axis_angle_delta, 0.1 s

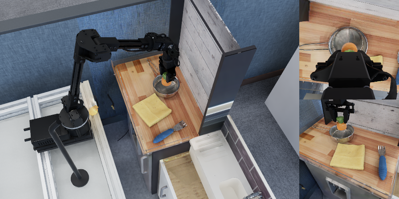R 345 85 87, 1 -2 -100, 23 -97 2, 31. Camera 98 -537 959, 15 52 -84, 96 -28 0

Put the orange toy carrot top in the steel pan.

position: 0.1 0.0 0.0; rotation: 0.58 0.82 0.03 0.2; gripper: 0.0
